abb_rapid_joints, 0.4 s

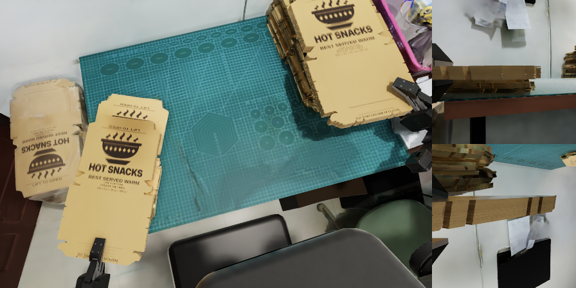R joints 38 -87 10 -83 36 -29 -72, 352 -435 208, 78 61 15, -11 -10 99, 47. L joints 53 40 1 -91 -68 -11 59, 186 343 32, 94 -35 3, 3 0 -100, 13. Camera 159 39 814, 26 -7 -96, -25 -97 0
T_ROB_R: MoveAbsJ [37.6,-87.2,10.2,-82.8,36.5,-28.9,-72.0], vmax, fine, tool0;
T_ROB_R: g_MoveTo 46.8;
T_ROB_L: MoveAbsJ [52.7,40.3,0.8,-90.5,-68.3,-10.8,59.5], vmax, fine, tool0;
T_ROB_L: g_MoveTo 13.4;

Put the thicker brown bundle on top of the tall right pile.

T_ROB_R: MoveAbsJ [25.4,-77.0,11.4,-74.3,43.8,-36.7,-66.4], vmax, fine, tool0;
T_ROB_R: g_MoveTo 0.0;
T_ROB_L: MoveAbsJ [52.6,40.3,0.7,-90.5,-68.3,-10.7,59.5], vmax, fine, tool0;
T_ROB_L: g_MoveTo 0.0;
